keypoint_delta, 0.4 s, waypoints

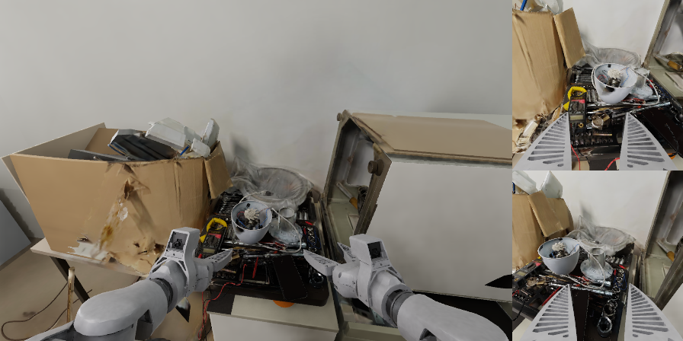R 192 474 403, -21 47 86, 97 0 24, 95. L -119 473 404, 18 53 83, 98 0 -21, 91. Base. Camera 644, 0 48 88, 100 -1 0

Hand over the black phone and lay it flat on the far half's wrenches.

R500500500504500502496500499 L500500500504500499495500501 B514499500
